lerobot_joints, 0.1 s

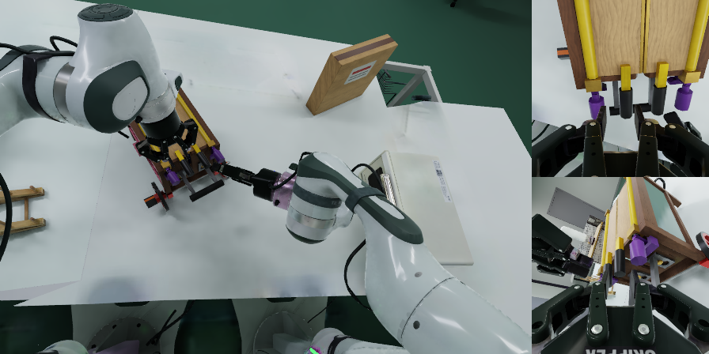R joints -6 -11 36 -140 122 138 -68, 475 5 230, 41 87 -28, 27 -41 -87, 33. L joints -14 0 -14 -106 -14 104 -52, 478 104 264, -11 -20 -97, 52 -85 11, 35. Camera 150 11 868, 43 -18 -89, -2 -98 19
{"right_j1.pos": -6.3, "right_j2.pos": -11.0, "right_j3.pos": 36.0, "right_j4.pos": -140.0, "right_j5.pos": 121.7, "right_j6.pos": 138.4, "right_j7.pos": -67.9, "right_grip.pos": 37, "left_j1.pos": -14.2, "left_j2.pos": -0.4, "left_j3.pos": -14.2, "left_j4.pos": -105.9, "left_j5.pos": -14.5, "left_j6.pos": 103.8, "left_j7.pos": -51.7, "left_grip.pos": 41}

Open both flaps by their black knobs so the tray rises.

{"right_j1.pos": -6.3, "right_j2.pos": -11.0, "right_j3.pos": 36.0, "right_j4.pos": -140.0, "right_j5.pos": 121.7, "right_j6.pos": 138.4, "right_j7.pos": -67.9, "right_grip.pos": 38, "left_j1.pos": -14.0, "left_j2.pos": 0.2, "left_j3.pos": -14.0, "left_j4.pos": -106.4, "left_j5.pos": -15.7, "left_j6.pos": 106.1, "left_j7.pos": -52.8, "left_grip.pos": 40}
